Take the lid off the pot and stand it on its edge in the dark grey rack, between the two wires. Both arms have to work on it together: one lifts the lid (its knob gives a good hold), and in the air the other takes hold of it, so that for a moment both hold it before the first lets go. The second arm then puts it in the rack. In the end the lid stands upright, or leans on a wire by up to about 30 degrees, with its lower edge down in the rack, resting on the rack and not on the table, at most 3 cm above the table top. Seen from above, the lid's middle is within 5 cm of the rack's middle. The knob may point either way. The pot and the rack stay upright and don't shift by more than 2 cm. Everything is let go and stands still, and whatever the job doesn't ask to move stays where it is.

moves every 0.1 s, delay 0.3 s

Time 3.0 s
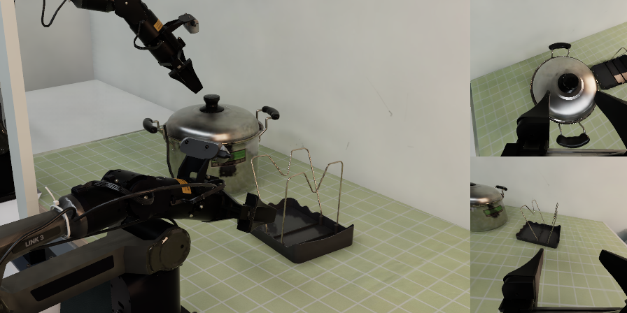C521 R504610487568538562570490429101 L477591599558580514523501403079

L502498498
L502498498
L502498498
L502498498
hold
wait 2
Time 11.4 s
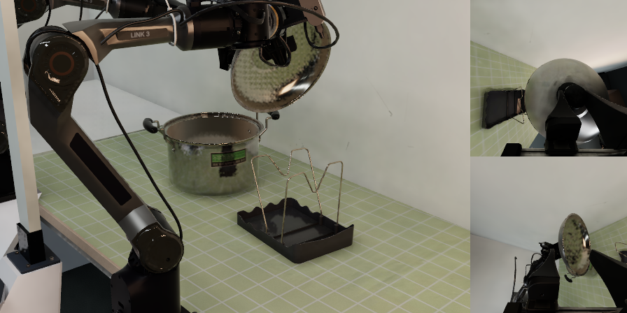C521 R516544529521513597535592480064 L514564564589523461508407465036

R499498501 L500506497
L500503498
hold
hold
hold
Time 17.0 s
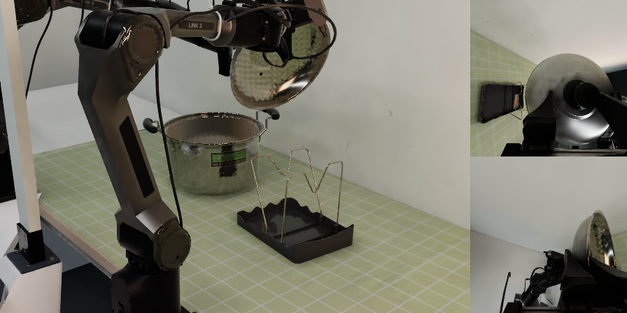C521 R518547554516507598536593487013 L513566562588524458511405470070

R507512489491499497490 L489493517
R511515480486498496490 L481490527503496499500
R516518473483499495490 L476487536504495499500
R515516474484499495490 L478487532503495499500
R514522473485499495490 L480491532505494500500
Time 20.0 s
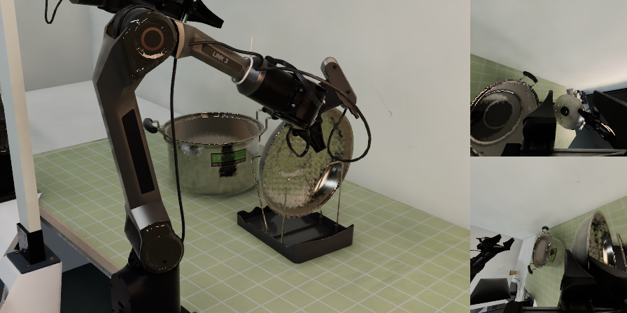C521 R528587533509537592546581463013 L489565602592539493529422444070

R501503499 L499497502
L499498502
hold
hold
hold
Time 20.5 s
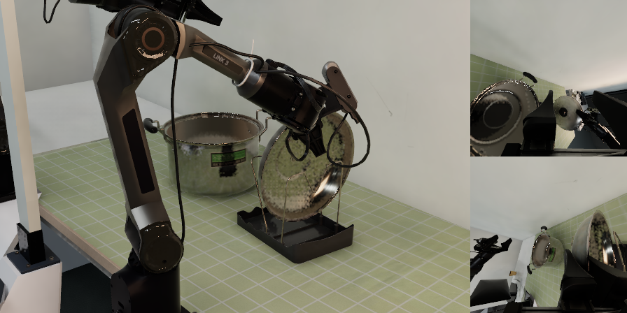C521 R528589532510537592545581462013 L489564603592538494529421446070

hold
R500503498
R501505496
R501506496499500500490
R501506496
R501507497
R500507497
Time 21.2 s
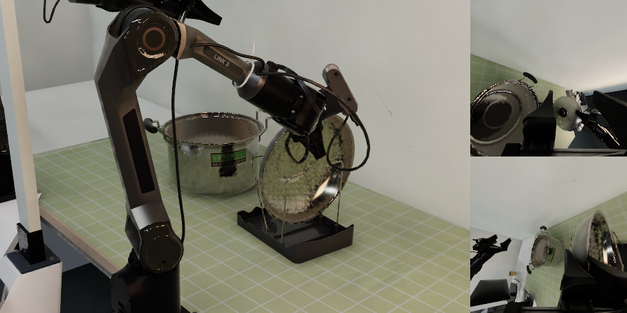C521 R528590531510538592544581462013 L488564603592538494529421446070

R500507498499499500490
R500507498
R500506499
R499507499
R499508499
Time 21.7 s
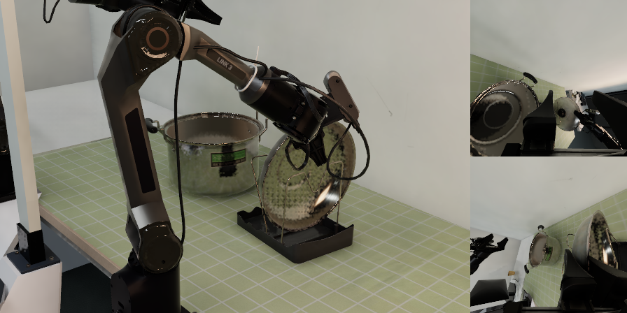C521 R529593530510539592545581461013 L488564603592538494529421446070

R500507500
R500507500
R500507500
R499507500
R499507499
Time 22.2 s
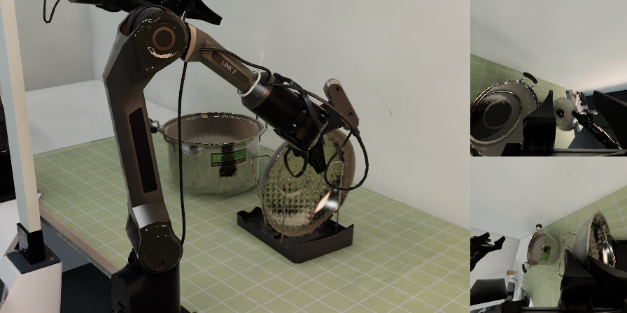C521 R529596530509539592545581461013 L488564603592538494529421446070

R500508499
R500507500
R499507500
R498509500
R498510499
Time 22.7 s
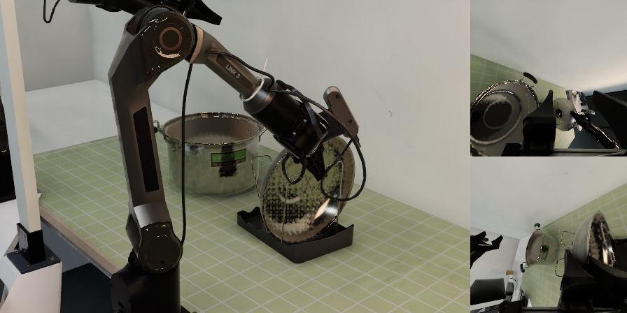C521 R529599529510539592545581461013 L488564603592538494529421446070

R498510499
R500500500500500500490
hold
hold
hold
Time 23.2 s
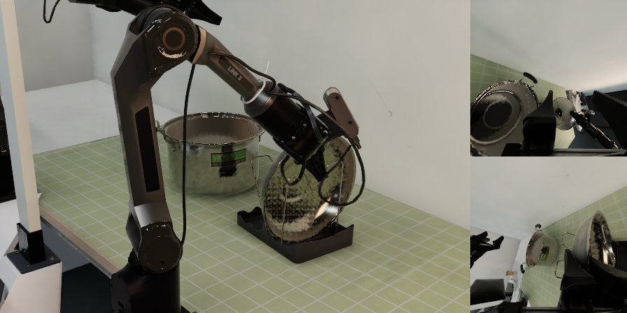C521 R529599530510537592546581463013 L488564603592538494529421446070

R500501500500500500530
R500501500500500500530
R500501500500500500523
R499502500499500500505
hold
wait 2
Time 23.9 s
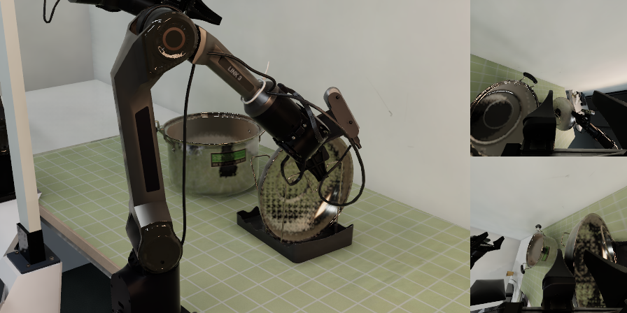C521 R529599530510536593546581463042 L488564603592538494529421446070

R499498492499501500513
R498495484498502500513
R497488472496504499507
R494483466495504499500
R494486472495503499500
R493482471494504499500
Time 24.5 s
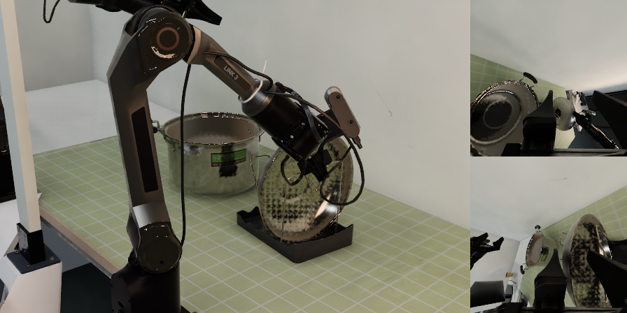C521 R530597527513537592545580461054 L488564603592538494529421446070

R494477468493506499500
R495475470493507499500
R497477476493506498500
R498485486496503499500
R499492493
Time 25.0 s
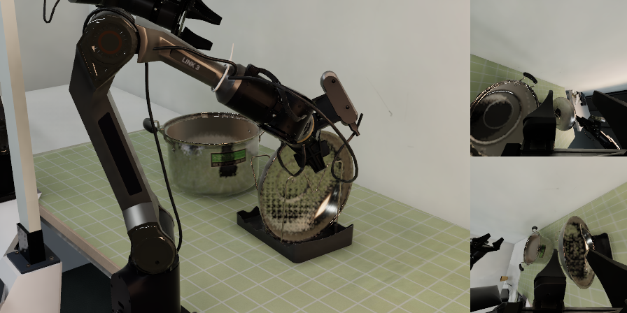C521 R528588513522544587543576451055 L488564603592538494529421446070

R500496497
R501497498
R502496498
R501497499
R501498500
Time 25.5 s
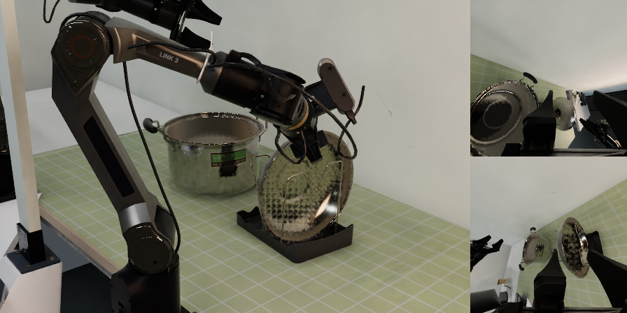C521 R527585510524547585542574447055 L488564603592538494529421446070

R500499500
hold
hold
hold
hold
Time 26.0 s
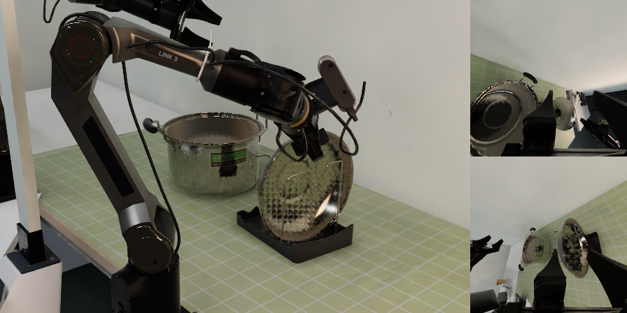C521 R527585509525547585542574447055 L488564603592538494529421446070

hold
hold
hold
hold
hold
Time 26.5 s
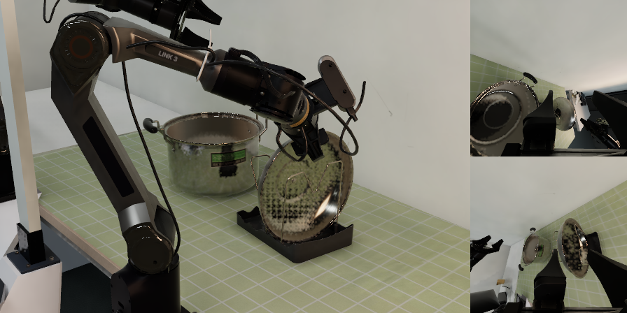C521 R527585509525547585542574447055 L488564603592538494529421446070

hold
hold
hold
hold
hold
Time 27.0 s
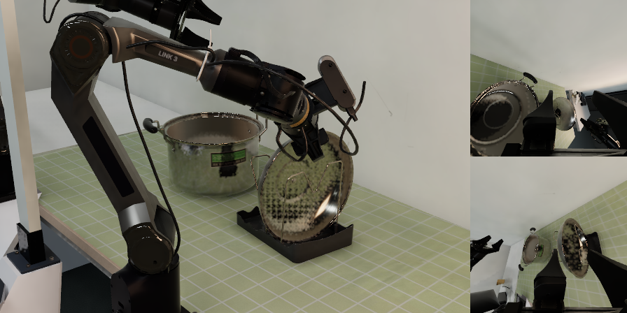C521 R527584509525547585542574447055 L488564603592538494529421446070

done
